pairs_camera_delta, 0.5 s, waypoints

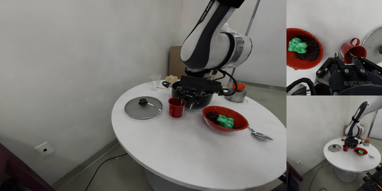R 220 51 507, -5 85 52, -91 -25 33, 41. Camera 370, -7 -88 -47

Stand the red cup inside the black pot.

position x=-3 y=+1 z=+10 rotation rx=+0.1 ry=-0.9 rz=+0.1 grip=-40
